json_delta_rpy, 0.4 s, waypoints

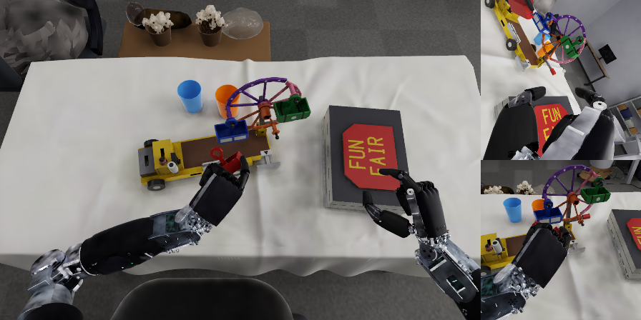R 321 -281 201, 77 61 -21, 51 -38 77, 43, tips 28 8 145, 17 73 142, 2 26 75, -14 30 76, -32 34 79. L 377 3 158, 91 -15 -38, 11 -80 59, 73, tips -16 0 142, -7 95 137, 6 33 70, 22 35 69, 39 39 69. Camera 112 -23 772, 42 0 -91, -1 -100 0

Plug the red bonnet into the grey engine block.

{"right": {"position": {"x": 0.0, "y": 0.1, "z": 0.1}, "grip": 0.50, "thumb": {"thumb_x": 0.0, "thumb_y": 0.4, "thumb_z": 0.0}, "middle": {"middle_x": 0.0, "middle_y": 0.0, "middle_z": -0.1}}, "left": {"position": {"x": -0.9, "y": 50.3, "z": 22.9}, "rotation": {"roll": -15.5, "pitch": 20.5, "yaw": -5.5}, "grip": 0.26, "index": {"index_x": 0.0, "index_y": -0.2, "index_z": 0.0}}}
